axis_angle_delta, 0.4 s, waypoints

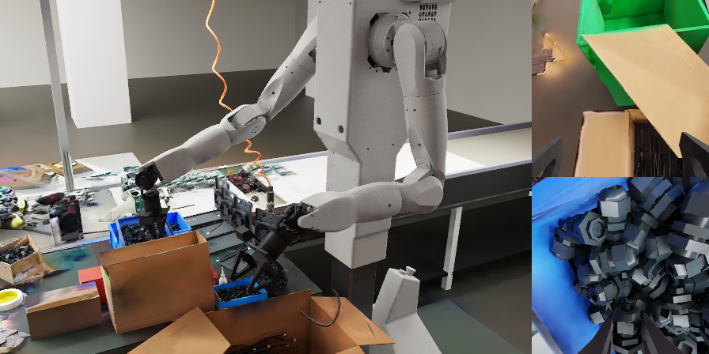R 630 -300 147, -7 14 -99, 85 -52 -13, 21. L 601 303 275, 79 10 -61, 0 -99 -15, 89. Base. Head -20 60. Camera 1089 1301 958, -46 -82 -34, -87 48 0

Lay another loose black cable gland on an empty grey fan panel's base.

right position: 0.4 0.9 2.8; rotation: 0.77 -0.31 0.56 1.1; gripper: 0.5
left position: 0.0 0.0 0.0; gripper: 8.9
base: 0.0 0.0 0.0
